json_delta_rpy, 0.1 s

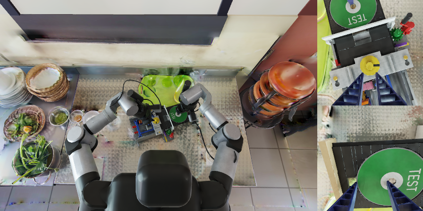R 493 -182 77, -1 0 -100, -33 94 0, 52. L 430 11 124, 4 -50 -87, -100 -8 0, 22. Camera 44 -2 1171, 41 -2 -91, 0 -100 2

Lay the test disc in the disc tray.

{"right": {"grip": 0.16}, "left": {"grip": 0.21}}
